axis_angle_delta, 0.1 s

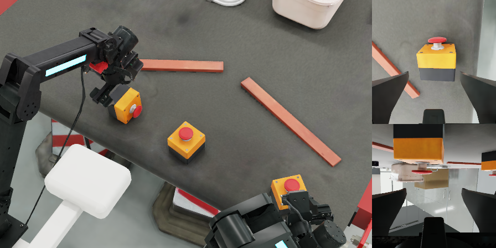R 408 -332 103, 77 56 -30, -60 80 -3, 84. L 476 204 110, 25 4 -97, -96 15 -25, 83. Camera -297 -466 1350, 50 30 -81, 52 -86 0

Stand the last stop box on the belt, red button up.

right gripper: 8.4
left position: -0.3 -0.3 0.2; rotation: 0.97 -0.11 0.23 11.4; gripper: 8.4
